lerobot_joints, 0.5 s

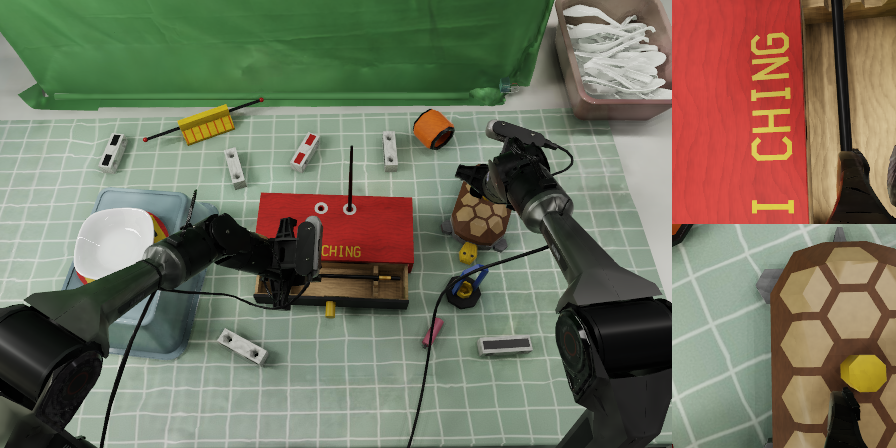R joints 7 108 -79 -16 43 39, 451 -282 103, 40 -14 -91, -37 -93 -1, 38. L joints -28 103 -60 -49 35 101, 310 25 71, 12 -58 -80, -98 3 -17, 17. Camera 6 -30 848, 45 2 -89, 2 -100 -2
{"right_j1.pos": 7.1, "right_j2.pos": 108.3, "right_j3.pos": -79.0, "right_j4.pos": -16.3, "right_j5.pos": 42.6, "right_j6.pos": 38.9, "right_grip.pos": 38, "left_j1.pos": -27.8, "left_j2.pos": 103.0, "left_j3.pos": -60.5, "left_j4.pos": -48.6, "left_j5.pos": 35.5, "left_j6.pos": 101.3, "left_grip.pos": 17}

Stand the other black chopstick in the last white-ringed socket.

{"right_j1.pos": 7.1, "right_j2.pos": 108.3, "right_j3.pos": -79.0, "right_j4.pos": -16.3, "right_j5.pos": 42.6, "right_j6.pos": 38.9, "right_grip.pos": 39, "left_j1.pos": -27.9, "left_j2.pos": 103.3, "left_j3.pos": -59.8, "left_j4.pos": -48.9, "left_j5.pos": 34.3, "left_j6.pos": 101.5, "left_grip.pos": 16}
